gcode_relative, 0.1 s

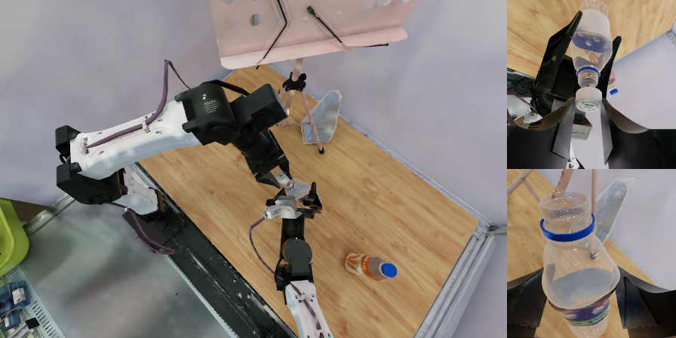R 353 7 172, 80 60 6, 49 -72 49, 69. L 307 52 272, 26 -46 -85, 86 -29 42, 29. Camera 151 -2 750, 24 23 -94, 69 -73 0

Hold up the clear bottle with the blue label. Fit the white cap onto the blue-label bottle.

T1 G91 G1 X0.0 Y0.0 Z0.0 A0.0 B0.0 C0.0 S28.7
T2 G91 G1 X0.4 Y0.4 Z-0.3 A0.0 B0.0 C0.0 S0.0
